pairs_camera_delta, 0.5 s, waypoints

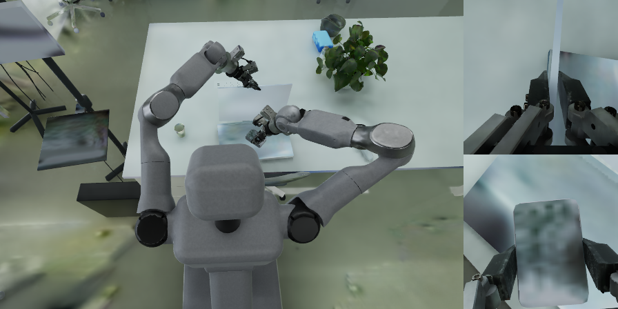R 115 -82 1232, -34 19 92, 60 -71 37, 60. L 128 -310 1189, 68 26 69, 19 84 -51, 11. Camera 1192, 0 -46 -89

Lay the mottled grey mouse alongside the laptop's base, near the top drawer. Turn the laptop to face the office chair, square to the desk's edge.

R: position x=-70 y=-6 z=+5 rotation rx=+0.2 ry=+4.8 rz=+8.9 grip=-42 | L: position x=-4 y=-2 z=+31 rotation rx=+0.6 ry=+0.5 rz=-0.4 grip=-11
